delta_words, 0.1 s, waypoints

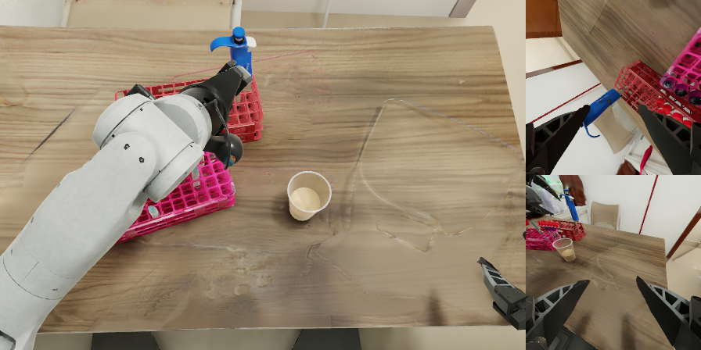R 381 690 178, -34 56 76, 91 -1 41, 82. L -20 673 411, 30 67 68, -62 68 -39, 82. Camera 846, 5 92 38, 100 -5 0

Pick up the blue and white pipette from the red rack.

L right 23 down 9 away 22 tipaway 10 cw 14 tipleft 27
